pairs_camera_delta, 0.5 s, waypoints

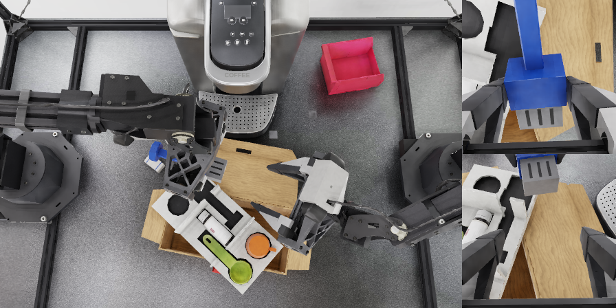R 57 55 594, -77 -22 60, 43 -87 23, 61. L -52 17 633, 2 28 96, 36 -90 25, 45. Camera 815, -2 -27 -96

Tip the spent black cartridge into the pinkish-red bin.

R: position x=+0 y=+0 z=+0 rotation rx=+0.3 ry=-0.2 rz=-0.1 grip=-1 | L: position x=+29 y=+9 z=-16 rotation rx=+0.1 ry=+1.4 rz=+3.0 grip=-13
